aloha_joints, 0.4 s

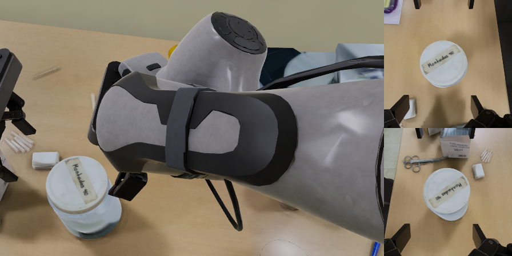R joints 22 -1 21 -136 36 147 -77, 378 114 212, 0 43 -90, 100 1 0, 88. L joints -33 -29 42 -154 -8 130 100, 381 274 210, 0 -43 -90, -100 -1 0, 88. Camera 4 -5 857, 59 1 -81, 11 -99 6
[-0.576, -0.501, 0.735, -2.696, -0.143, 2.271, 1.740, 1.00, 0.382, -0.014, 0.373, -2.371, 0.631, 2.573, -1.337, 1.00]

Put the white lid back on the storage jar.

[-0.563, -0.507, 0.726, -2.687, -0.127, 2.249, 1.727, 1.00, 0.374, -0.032, 0.371, -2.380, 0.619, 2.556, -1.326, 1.00]
